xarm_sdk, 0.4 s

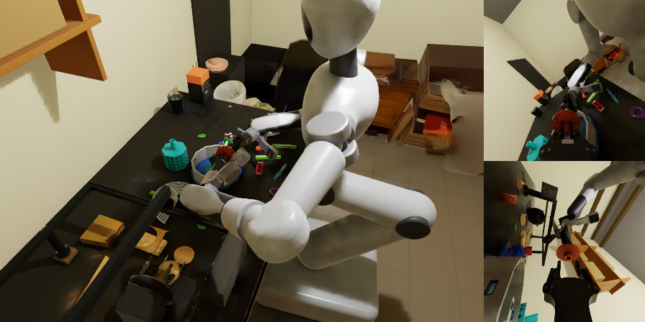R 342 40 179, 17 94 30, -28 -25 93, 38. L 345 106 197, 8 -97 -23, -77 9 -63, 12. Camera 44 879 976, 21 -69 -69, -96 -29 0
right.set_servo_cartesian([342.1, 40.0, 178.5, 71.8, 12.9, 165.8])
right.set_gripper_position(464)
left.set_servo_cartesian([345.2, 106.3, 197.3, -110.3, -47.9, -160.0])
left.set_gripper_position(145)

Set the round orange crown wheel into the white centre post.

right.set_servo_cartesian([342.4, 47.7, 180.5, 67.0, 27.0, 159.8])
right.set_gripper_position(465)
left.set_servo_cartesian([345.2, 106.4, 197.1, -110.5, -47.9, -159.7])
left.set_gripper_position(0)
